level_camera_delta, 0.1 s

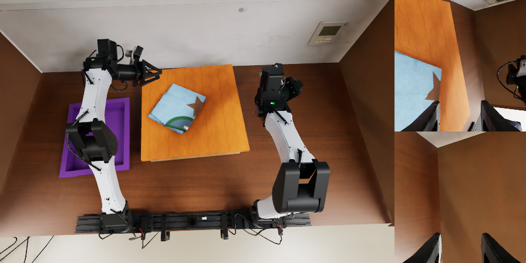R 347 640 470, 79 31 53, 41 -91 -8, 34. L -160 655 541, 89 39 24, 43 -89 -13, 35. Camera 918, -1 91 42, 100 1 0

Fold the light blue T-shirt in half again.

R500500500500500500501 L490462495511501496501
